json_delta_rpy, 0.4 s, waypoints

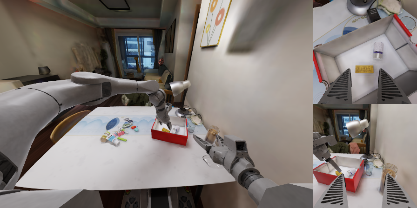R 216 -265 205, 93 -2 -36, -1 -100 1, 119. L 420 -69 82, 24 -22 -94, -67 -74 0, 83. Base. Camera -118 26 614, 86 -2 -50, -2 -100 1

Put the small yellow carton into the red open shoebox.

{"right": {"position": {"x": -0.1, "y": 0.0, "z": 0.0}}, "left": {"position": {"x": -5.9, "y": 5.0, "z": 74.0}, "rotation": {"roll": -0.1, "pitch": 0.0, "yaw": 0.0}, "grip": 0.71}, "base": {"forward": -0.1, "left": 0.1, "turn_left": 0.0}}
